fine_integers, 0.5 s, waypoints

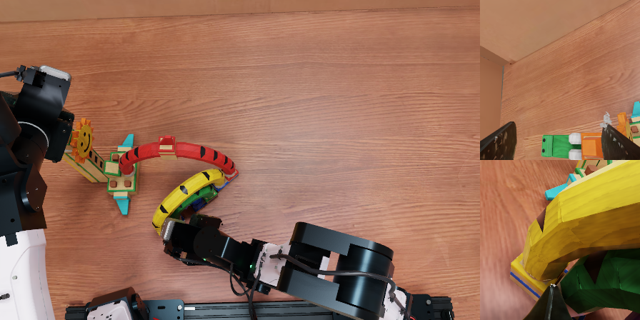R 183 171 35, 44 76 -48, 90 -33 30, 0. L 316 333 355, 79 21 -57, -14 -85 -51, 55. Camera 19 24 908, 34 1 -94, -2 -100 -1
18322,17071,3524,-18707,-15652,-13585,0,31602,33301,35468,-24208,4971,-11516,5509

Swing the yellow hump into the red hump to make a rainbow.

24104,19854,2848,-21761,-11302,-15163,0,31599,33293,35471,-24205,4987,-11507,5518
